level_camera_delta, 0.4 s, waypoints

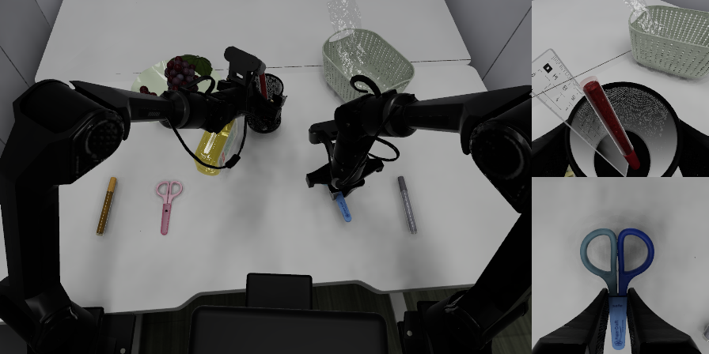R 153 642 374, 1 100 0, 97 -1 26, 16. L 4 581 587, 47 50 72, 84 1 -55, 80. Camera 697, 1 84 54, 100 -1 0

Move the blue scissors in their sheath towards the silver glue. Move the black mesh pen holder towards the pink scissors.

R557511495500522500484 L510505448499508501460
